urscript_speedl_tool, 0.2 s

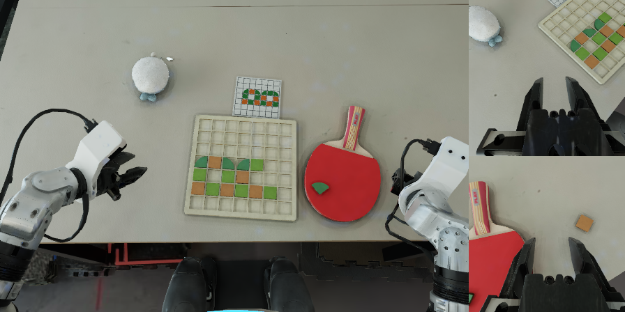R 339 625 206, 32 74 59, 86 3 -50, 47. L -182 592 225, 52 68 52, 71 -1 -70, 33. Camera 678, 0 93 38, 100 0 0

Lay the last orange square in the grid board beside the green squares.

speedl(in_tool([0.045, 0.108, 0.084, -0.76, 0.11, 0.75]), a=5) # right
rq_move(113) # right
speedl(in_tool([0.000, 0.000, 0.000, 0.00, 0.00, 0.00]), a=5) # left
rq_move(156) # left
